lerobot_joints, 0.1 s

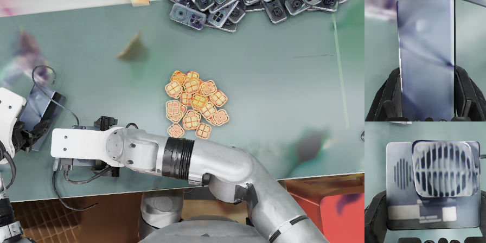R joints -71 23 66 40 44 52 12, 190 214 45, 4 55 -83, 100 -4 2, 77. L joints 4 60 18 11 -12 37 -60, 245 341 44, 54 -25 -81, -40 -91 1, 44. Camera 150 1 849, 11 6 -99, 1 -100 -5
{"right_j1.pos": -71.0, "right_j2.pos": 22.8, "right_j3.pos": 65.7, "right_j4.pos": 39.9, "right_j5.pos": 43.6, "right_j6.pos": 52.1, "right_j7.pos": 11.7, "right_grip.pos": 92, "left_j1.pos": 4.4, "left_j2.pos": 59.6, "left_j3.pos": 18.3, "left_j4.pos": 11.1, "left_j5.pos": -11.6, "left_j6.pos": 37.4, "left_j7.pos": -60.5, "left_grip.pos": 53}

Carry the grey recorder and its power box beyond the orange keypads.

{"right_j1.pos": -73.5, "right_j2.pos": 20.5, "right_j3.pos": 61.5, "right_j4.pos": 34.3, "right_j5.pos": 46.3, "right_j6.pos": 57.4, "right_j7.pos": 10.4, "right_grip.pos": 42, "left_j1.pos": 3.3, "left_j2.pos": 62.6, "left_j3.pos": 20.6, "left_j4.pos": 8.3, "left_j5.pos": -13.5, "left_j6.pos": 41.0, "left_j7.pos": -62.4, "left_grip.pos": 0}
